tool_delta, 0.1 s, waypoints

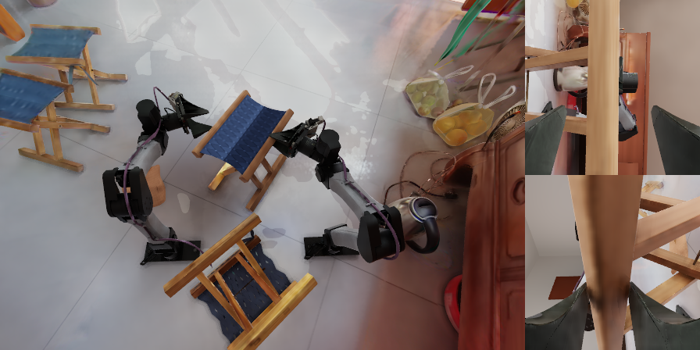R 47 686 497, -82 2 57, 1 100 -2, 37. L -190 679 572, 93 0 38, 0 -100 2, 81. Camera 990, 1 89 46, 100 -1 0

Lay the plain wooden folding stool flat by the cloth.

R500495500500499500463 L501491498501501500499
